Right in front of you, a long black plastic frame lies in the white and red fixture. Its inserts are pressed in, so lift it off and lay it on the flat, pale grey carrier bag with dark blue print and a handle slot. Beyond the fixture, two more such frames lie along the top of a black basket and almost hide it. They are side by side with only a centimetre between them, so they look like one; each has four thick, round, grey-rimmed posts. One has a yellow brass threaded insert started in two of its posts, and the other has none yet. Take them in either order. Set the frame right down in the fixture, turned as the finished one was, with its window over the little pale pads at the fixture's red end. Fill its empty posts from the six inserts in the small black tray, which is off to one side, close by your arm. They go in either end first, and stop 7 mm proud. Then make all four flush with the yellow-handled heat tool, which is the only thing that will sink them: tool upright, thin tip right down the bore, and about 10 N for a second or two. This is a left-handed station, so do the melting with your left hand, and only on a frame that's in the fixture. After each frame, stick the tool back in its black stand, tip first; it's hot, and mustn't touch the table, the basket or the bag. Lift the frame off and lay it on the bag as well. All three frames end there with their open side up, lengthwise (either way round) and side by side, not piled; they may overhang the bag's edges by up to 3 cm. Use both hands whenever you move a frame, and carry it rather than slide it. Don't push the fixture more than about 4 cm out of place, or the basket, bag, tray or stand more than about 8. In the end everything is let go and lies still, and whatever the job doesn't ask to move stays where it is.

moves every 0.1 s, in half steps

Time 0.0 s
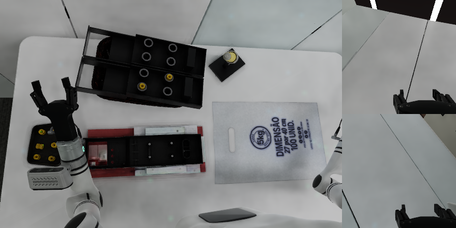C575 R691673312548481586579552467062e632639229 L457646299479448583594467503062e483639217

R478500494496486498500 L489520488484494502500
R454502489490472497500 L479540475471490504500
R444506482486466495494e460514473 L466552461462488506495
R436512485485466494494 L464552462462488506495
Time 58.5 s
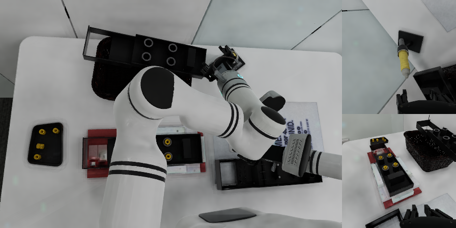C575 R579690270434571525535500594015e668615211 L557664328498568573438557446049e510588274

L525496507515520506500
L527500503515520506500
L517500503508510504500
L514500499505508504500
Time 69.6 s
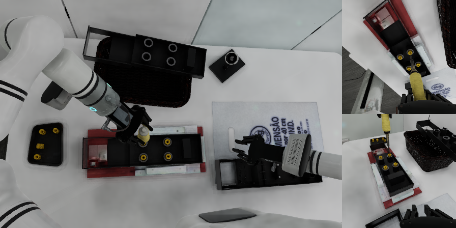C575 R579690270434571525535500594015e668615211 L512660271554578470549500587027e450595246

L503518500
L502518499
L500520500
L500520500
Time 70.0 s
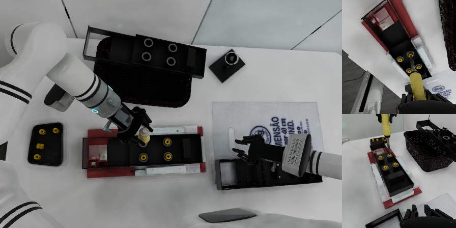C575 R579690270434571525535500594015e668615211 L512664271554578470549500587027e451596246

L500512500
L502512499
L502516499
L500512500
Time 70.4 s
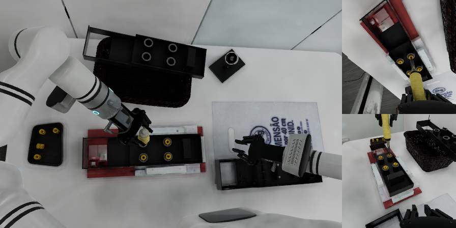C575 R579690270434571525535500594015e668615211 L512666271554578470549500587027e451598246

L500512500
L500516500
L502512499
L500506500
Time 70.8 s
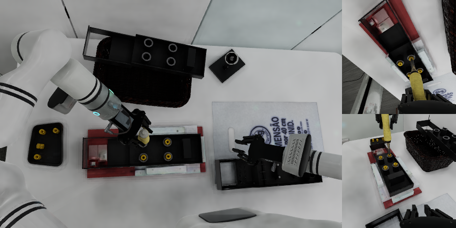C575 R579690270434571525535500594015e668615211 L512668271554578470549500587027e452599246

L498506501
L497506502
L497508502
L496508501
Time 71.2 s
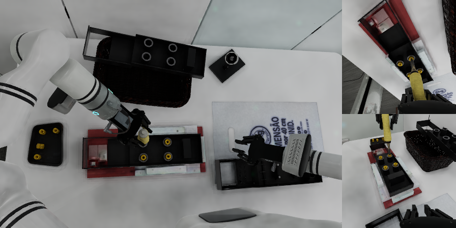C575 R579690270434571525535500594015e668615211 L512669271555578469549500587027e452599246

L496508501
L497508502
L495508504
L494508502
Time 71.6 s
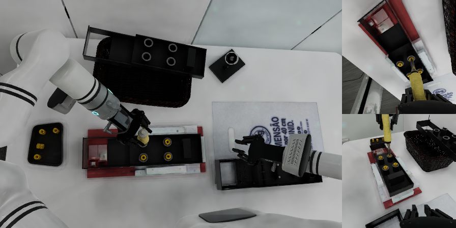C575 R579690270434571525535500594015e668615211 L512669271555578469549500587027e452600246

L494508502
L495508504
L495510504
L494510502
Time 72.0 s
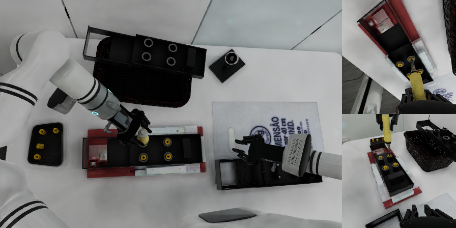C575 R579690270434571525535500594015e668615211 L512670271555578469549500587027e452600246

L494510502
L495510504
L495510504
L494510502
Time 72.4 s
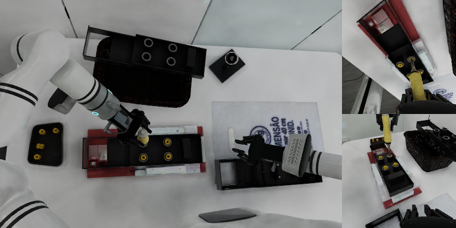C575 R579690270434571525535500594015e668615211 L512670271555577469549500587027e452600247

L494510502
L494512502
L494512502
L494512502
L494514502
L494514502
L494514502
L500500500500500500490
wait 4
L498504501
L500504500
L500506500
L500506500
L498506501
L498506501
L498506501
L498506501
L498506501
L498506501
L498506501
L498506501
L498506501
L496502501502498503490
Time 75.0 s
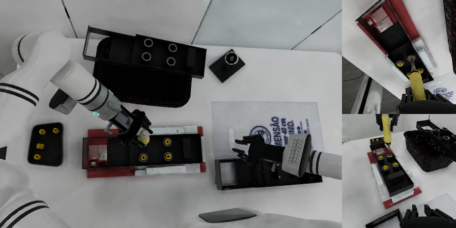C575 R579690270434571525535500594015e668615211 L512670271556577469549500587027e452600247

L496498501503498508490
L496460501502498506490
L497422502
L526438505
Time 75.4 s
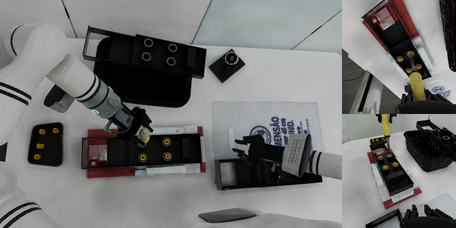C575 R579690270434571525535500594015e668615211 L513662271554579470547501588027e451596246

L551476505502502499490
L558492502e520520517
L534496499e516516511
L527496500
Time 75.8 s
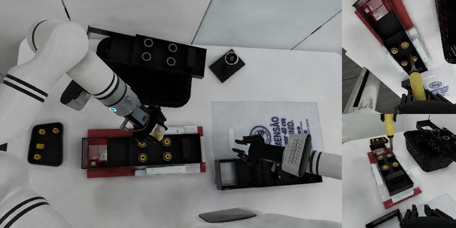C575 R579690270434571525535500594015e668615211 L521660272554579470548500588027e453598249

L527496500499502498490
L531496502
L526496501
L521496502
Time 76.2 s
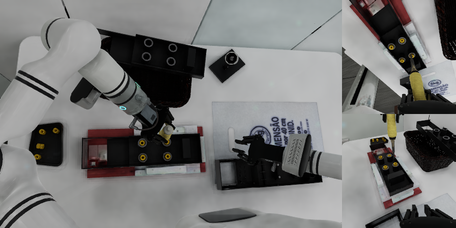C575 R579690270434571525535500594015e668615211 L526660272554578470548500588027e455598251

L517498500
L514498499
L513498498
L513498498
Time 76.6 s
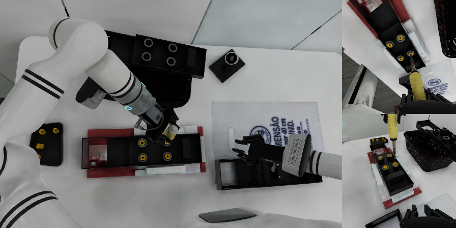C575 R579690270434571525535500594015e668615211 L528659272554578470548500588027e456599252

L513498500
L510496500
L507498500
hold
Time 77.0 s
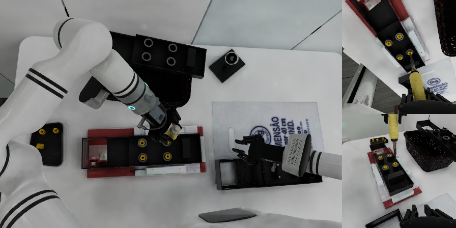C575 R579690270434571525535500594015e668615211 L530659272554578470548500588027e457599253

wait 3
L505502496
L507508492
L504514495
L500518497
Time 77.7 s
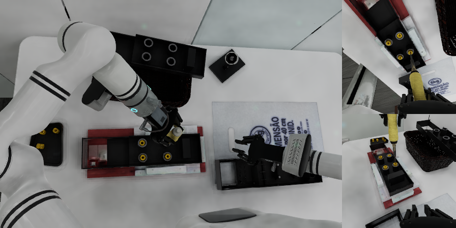C575 R579690270434571525535500594015e668615211 L531661271554578470549500587027e457600253

L500520500
L498520501
L500512500
L500512500
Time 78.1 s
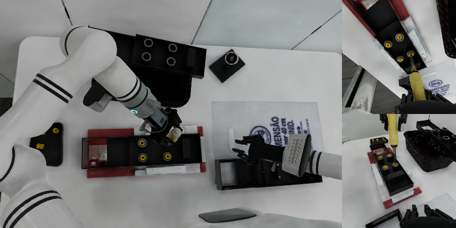C575 R579690270434571525535500594015e668615211 L531664272554578470549500587027e458601252

L500518500
L500514500
L500512500
L498516501
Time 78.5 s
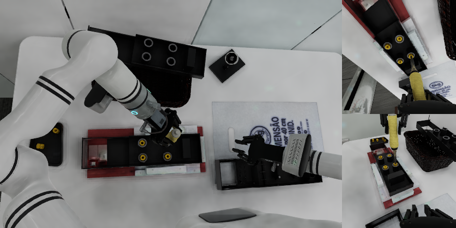C575 R579690270434571525535500594015e668615211 L531667272554578470549500587027e458603252

L498512501
L497508500
L497506500
L496506501
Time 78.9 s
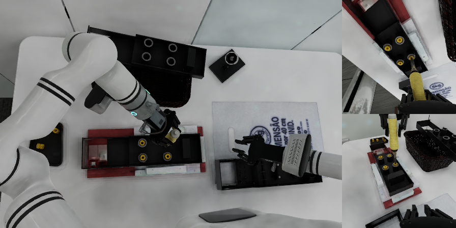C575 R579690270434571525535500594015e668615211 L531668272554578470549500587027e458603252

L497506502
L497506502
L496506501
L496506501
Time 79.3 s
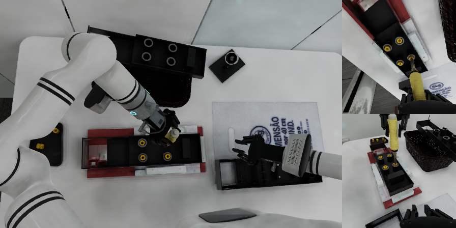C575 R579690270434571525535500594015e668615211 L530669272555578469549500587027e459604252

L496506501
L496508501
L494508502
L494508502
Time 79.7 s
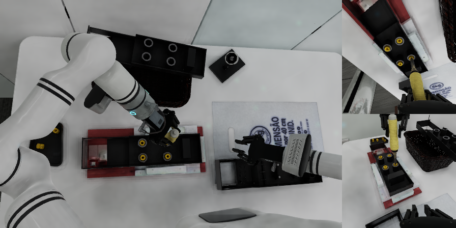C575 R579690270434571525535500594015e668615211 L530669272555578469549500587027e459604252

L494508502
L494508502
L494508502
L496510501
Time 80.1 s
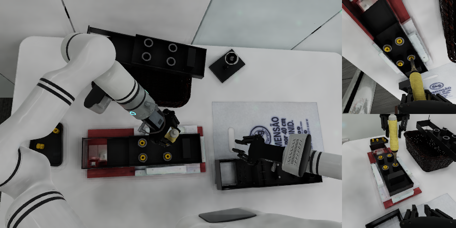C575 R579690270434571525535500594015e668615211 L530669272555578469549500587027e459604252

L496510501
L497508502
L497508502
L496506501
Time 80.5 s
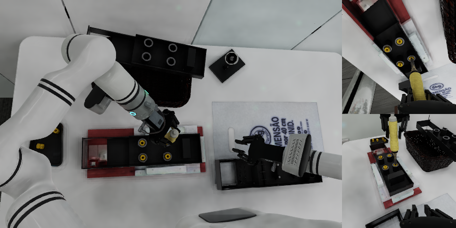C575 R579690270434571525535500594015e668615211 L530670272555578469549500587027e459604252

L496506501
L496506501
L497506502
L497506502
L496506501
L496506501
L496506501
L496506501
L496506501
L496506501
L496506501
L500498500
L503492498
L503454498
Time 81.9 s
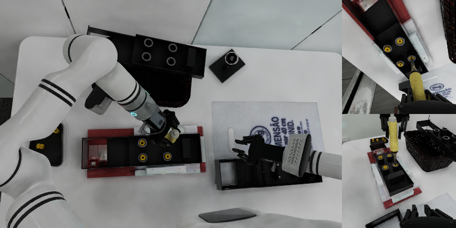C575 R579690270434571525535500594015e668615211 L531669272554578470548501588027e458604251

L502416499
L500436483500500497490
L497476470
L497496465
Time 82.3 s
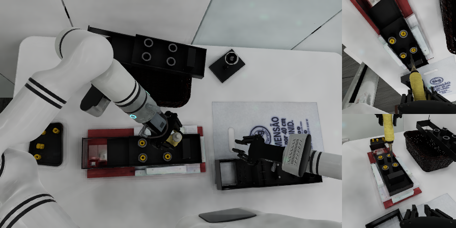C575 R579690270434571525535500594015e668615211 L530660268555578470548500588027e455600250

L501494477e491514482
L501494482e495514486
L502498479
L503496483
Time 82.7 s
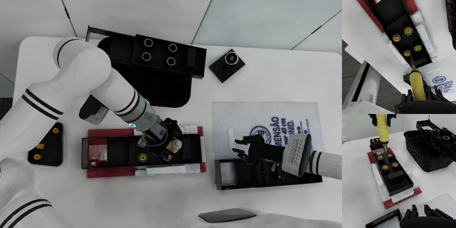C575 R579690270434571525535500594015e668615211 L530660264555578470548500588027e454602247

L502496489499500498490
L500496490
L502496489
L502494489
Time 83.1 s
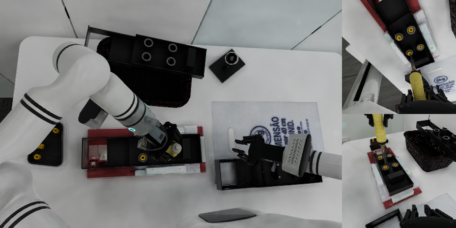C575 R579690270434571525535500594015e668615211 L530660262555578469548501588027e453602246

L502494493
L500494497
L502496499
L502496499
L504496499
L504496499
L502496499
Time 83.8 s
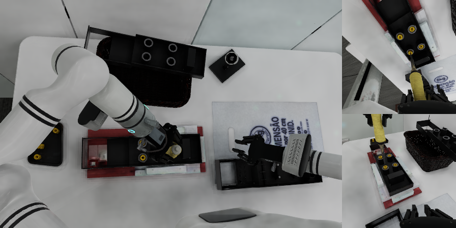C575 R579690270434571525535500594015e668615211 L530659261555578469548500588027e452602245

hold
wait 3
L500502500
L499506498
L499514498
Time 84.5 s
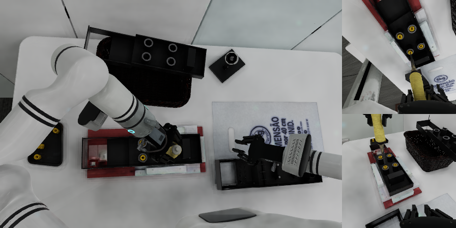C575 R579690270434571525535500594015e668615211 L530660261555577469548500588027e452602245

L502518499
L502520499
L500522500
L500516500
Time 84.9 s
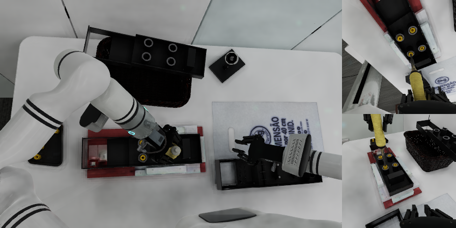C575 R579690270434571525535500594015e668615211 L530663261555577469548500588027e453604244

L500514500
L500518500
L498516501
L498516501
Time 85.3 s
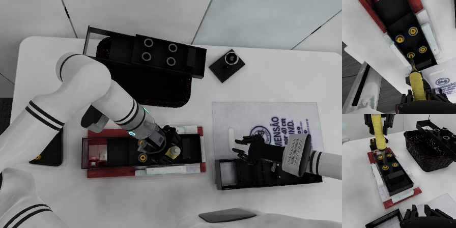C575 R579690270434571525535500594015e668615211 L531666261556577469548500588027e453605244

L498518501
L500516500
L498510501
L496508501
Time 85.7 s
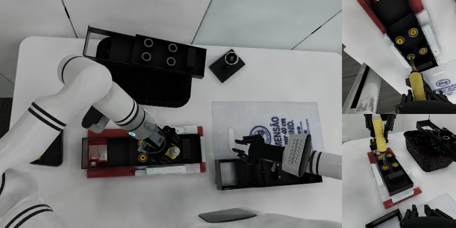C575 R579690270434571525535500594015e668615211 L531667261556577469548500588027e454606244

L496508501
L494510502
L494510502
L494508502
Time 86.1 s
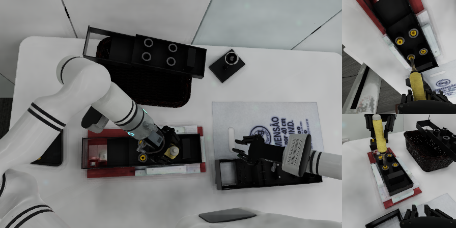C575 R579690270434571525535500594015e668615211 L530668261556577469548500588027e454607243

L494508502
L494508502
L494510502
L494510502
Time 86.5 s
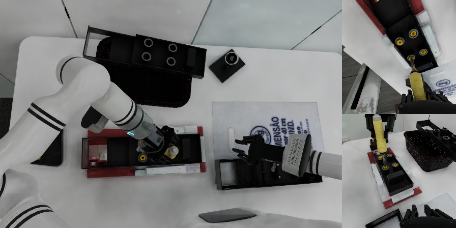C575 R579690270434571525535500594015e668615211 L530668261556577469548500588027e454607243

L494510502
L494510502
L494510502
L494510502
L494510502
L494512502
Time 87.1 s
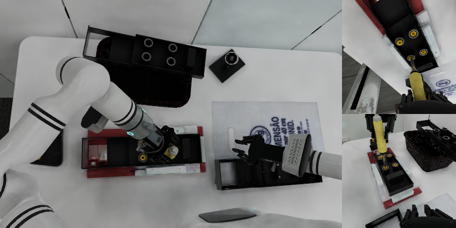C575 R579690270434571525535500594015e668615211 L530669261556577469548500588027e454607243

L494512502
L494512502
L494512502
L494512502
L494512502
L494512502
L494510502
L494510502
L494510502
L494510502
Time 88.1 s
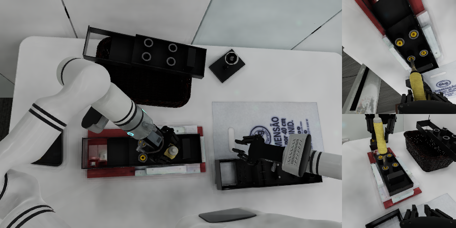C575 R579690270434571525535500594015e668615211 L530670261556577469548500588027e454607243

L496508501
L496506501
L496506501
L496506501
L496506501
L496506501
L496508501
L496508501
L496508501
L496508501
L494508502
L494508502
L494508502
L496508501
L496508501
L494508502
L494508502
L494508502
L500498500
L503488498
L502450499
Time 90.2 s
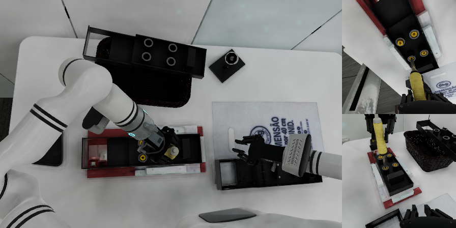C575 R579690270434571525535500594015e668615211 L530668261555577469548501588027e454607243

L502416499
L470440497
L446476495
L441496494e481498471
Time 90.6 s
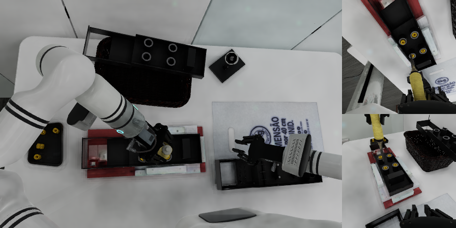C575 R579690270434571525535500594015e668615211 L524659261555578470548500588027e450601242

L469494495e493504483
L476496495
L476494498
L473494497
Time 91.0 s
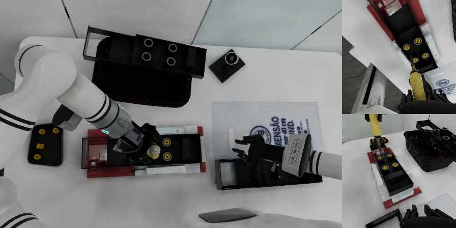C575 R579690270434571525535500594015e668615211 L517659261555578470548500588027e448601239

L479494495
L485494496
L489496498
L492496499
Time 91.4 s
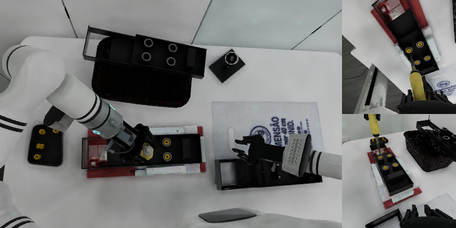C575 R579690270434571525535500594015e668615211 L514659260555578469548501588027e447600238

L492494499
L492494499
L492494499
L493494498
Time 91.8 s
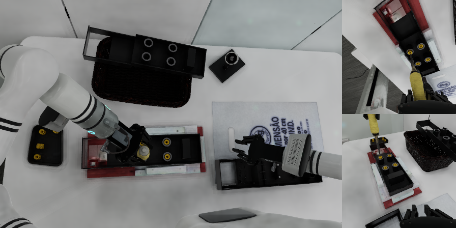C575 R579690270434571525535500594015e668615211 L512659260555578469548501588027e447600237

L499494498
L502496499
L503496500
L504494499
